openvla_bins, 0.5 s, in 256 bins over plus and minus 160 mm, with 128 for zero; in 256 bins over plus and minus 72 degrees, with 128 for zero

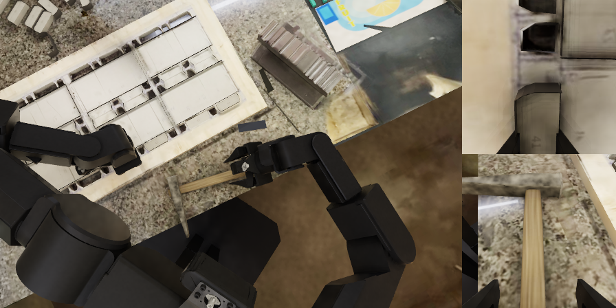R 1 45 778, -77 27 58, -27 -96 10, 52. L -285 11 836, -19 21 96, -49 -87 9, 22. Camera 864, 0 -11 -99

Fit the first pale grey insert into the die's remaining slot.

128 128 128 128 128 128 132 128 128 122 128 128 128 22
